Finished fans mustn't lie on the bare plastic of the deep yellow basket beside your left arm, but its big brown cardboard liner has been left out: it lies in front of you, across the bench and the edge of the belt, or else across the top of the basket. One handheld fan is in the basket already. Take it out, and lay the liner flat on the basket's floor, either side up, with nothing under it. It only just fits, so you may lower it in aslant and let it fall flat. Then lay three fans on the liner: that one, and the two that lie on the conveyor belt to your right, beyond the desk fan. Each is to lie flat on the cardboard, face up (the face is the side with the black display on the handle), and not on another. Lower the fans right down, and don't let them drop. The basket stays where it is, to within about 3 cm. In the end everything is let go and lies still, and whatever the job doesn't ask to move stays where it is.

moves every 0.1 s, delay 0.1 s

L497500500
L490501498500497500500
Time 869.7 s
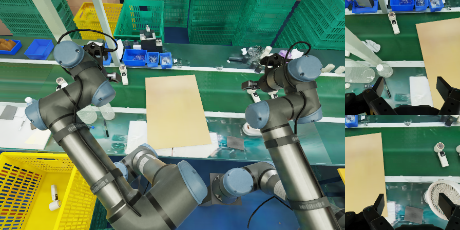C560 R598655376500587549600501498088 L429653384500587549600502496088

L478502496499494500500
L465503493499491500500
L453504489499488500500
L443504484499485500500
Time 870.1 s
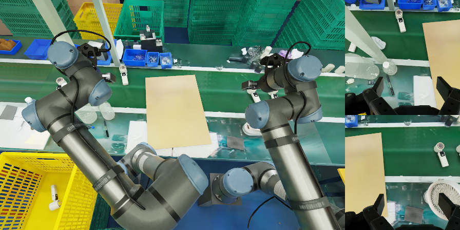C560 R598655376500587549600501498088 L421654383496588548600502504088

L436506478498483500500
L430507470498481499500
L427507461498479499500
L425507452498477499500
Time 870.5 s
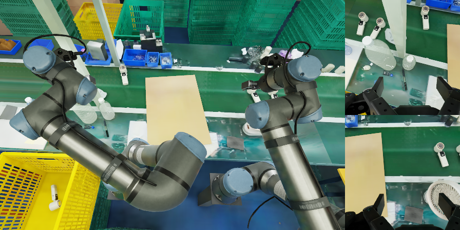C560 R598655376500587549600501498088 L397656375486589544597502526088

L425508443498477499500
L427509434498476498500
L433509425498475498500
L439509418498474498500
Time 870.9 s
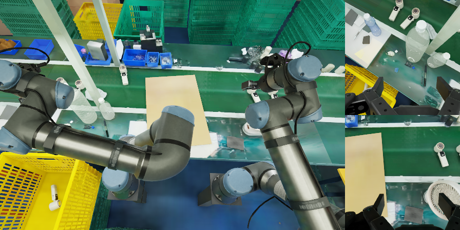C560 R598655376500587549600501498088 L370658355475590536585502553088

L447508411498474498500
L455509407499474498500
L466509405499475498500
L475508406499476498500
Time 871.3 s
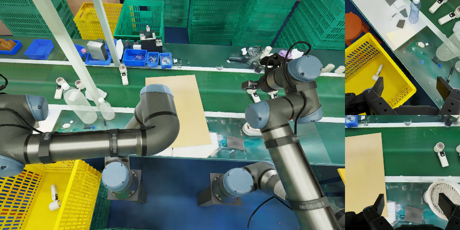C560 R598655376500587549600501498088 L350661324467591525563502577088

L484508408500477498500
L493507412500478498500
L500506417500480498500
L506507425500481498500
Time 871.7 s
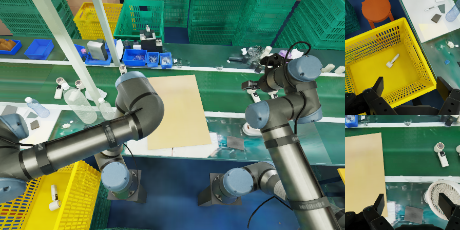C560 R598655376500587549600501498088 L343664291464592514539501592088

L509506434500483498500
L511504445500486499500
L510504456500489499500
L509502467500492499500
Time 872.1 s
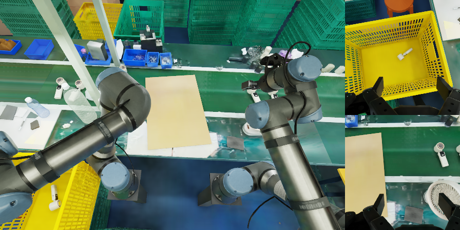C560 R598655376500587549600501498088 L345666268464593507519500598088

L506502480501495500500
L503501491
L500500498
hold
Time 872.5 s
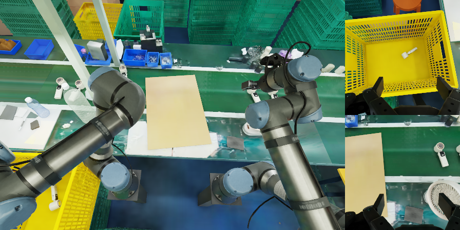C560 R598655376500587549600501498088 L347666261463593505513500599088

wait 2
L496506500499504498500
L484522501497514495500
L468544505495528492500
L455567514493540489500
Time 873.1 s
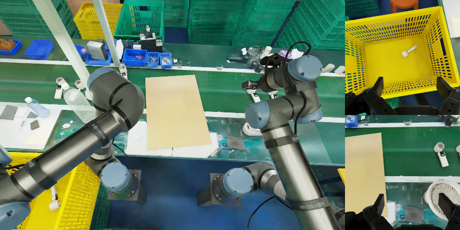C560 R598655376500587549600501498088 L343671262467594507524501597088

L449583527492548488500
L451592539492550487500
L458589545493548489500
L470576543494540490500
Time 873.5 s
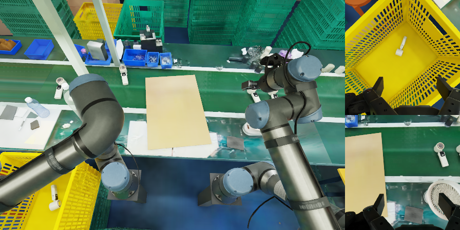C560 R598655376500587549600501498088 L326700273487599510573503568088

L483550531496526494500
L493523515498512497500
L499506503
hold
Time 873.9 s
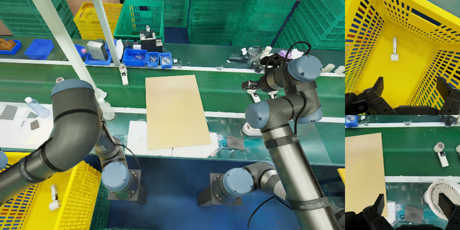C560 R598655376500587549600501498088 L321717283496600508591500543088

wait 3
L497503499
L488514496
L476532493
L464551491
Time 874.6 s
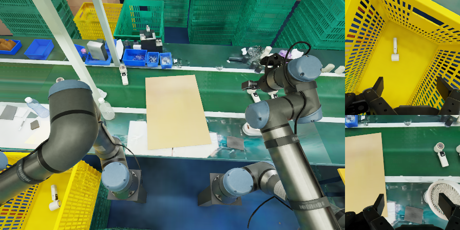C560 R598655376500587549600501498088 L318720282496600508591500542088

L457568491
L455583493
L457597496
L463608499
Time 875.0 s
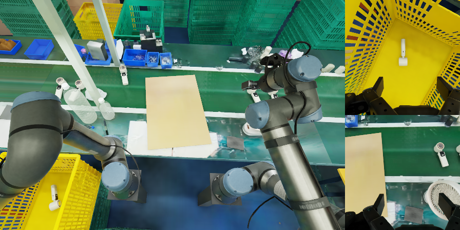C560 R598655376500587549600501498088 L303745280496600508591500542088

L470615503
L480617508
L491615512
L501608514
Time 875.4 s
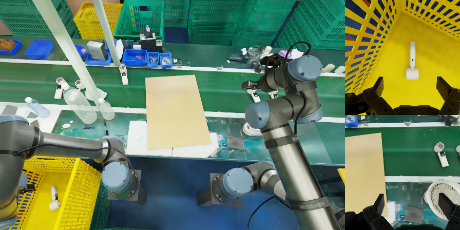C560 R598655376500587549600501498088 L294787281496600508591500542088

L508597515
L512580515
L512561513
L508537508
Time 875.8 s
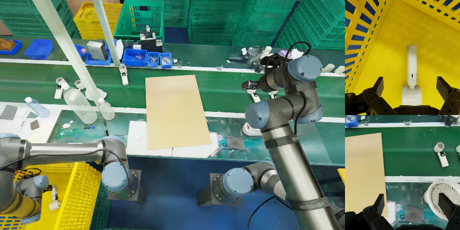C560 R598655376500587549600501498088 L297820286497600508591500542088

L503516504
L500504501
hold
hold
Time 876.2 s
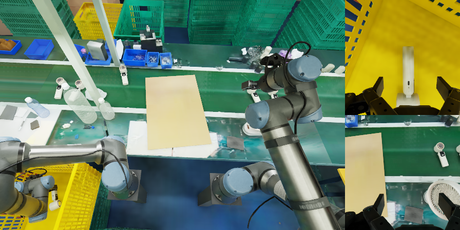C560 R598655376500587549600501498088 L298827287497600508591500542088

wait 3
L500505500
L500510500
L500514500500500500492
L501514499500500500492
L501514499500500500487
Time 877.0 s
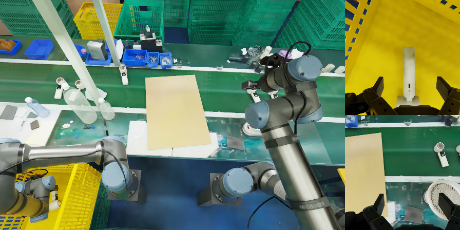C560 R598655376500587549600501498088 L298830287497600508591500542083

L501514499500500500495
L500513498500500500491
L500513498
L500514498500500500492
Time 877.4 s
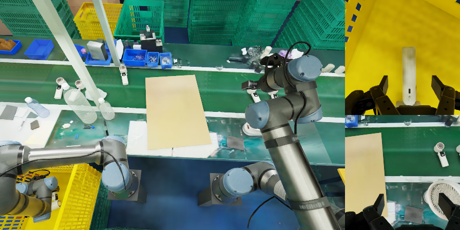C560 R598655376500587549600501498088 L299835287497600508591500542072

L501514499
L501514498500500500492
L500514498500500500495
L500509498500500500460
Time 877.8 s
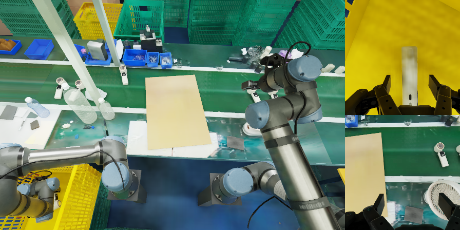C560 R598655376500587549600501498088 L299840287497600508591500542064

L500504499500500500460
L500500499500500500460
L500500499500500500460
L501500499500500500465
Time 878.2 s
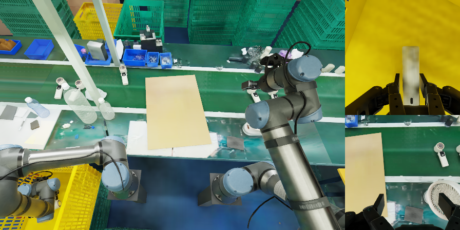C560 R598655376500587549600501498088 L299842287497600508591500542031

L501500499500500500473
L501500499500500500474
L500500500500500500474
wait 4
L500486500
L500472500
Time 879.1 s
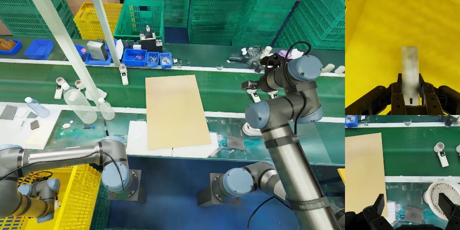C560 R598655376500587549600501498088 L299842287497600508591500542026

L500451500
L499441500
L499432500
L498432500
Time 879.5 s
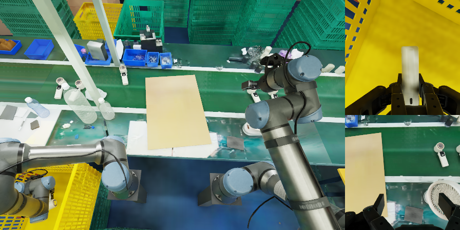C560 R598655376500587549600501498088 L299825287497600508591500542026

L499432500
L499432500
L500432500
L499431500
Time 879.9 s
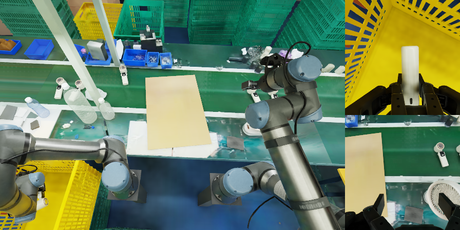C560 R598655376500587549600501498088 L299801287497600508591500542026

L499432500
L499432500
L500432500
L499431500
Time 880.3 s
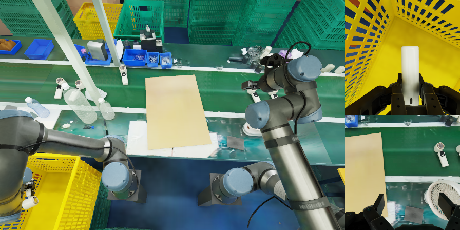C560 R598655376500587549600501498088 L299777287497600508591499542026

L499431500
L499431500
L499431500
L498431500
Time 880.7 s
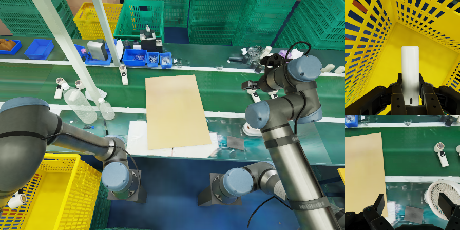C560 R598655376500587549600501498088 L299752287497600508591499542026

L500432501
L503432502500499500490
L518440510499494499490
L531447518499489499490
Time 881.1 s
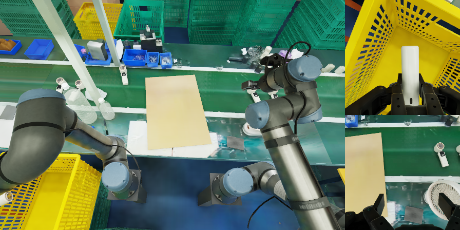C560 R598655376500587549600501498088 L301726288497600508590499544026

L544456525499485499490
L547460527499484499490
L549463528499484499490
L548463528498484499490
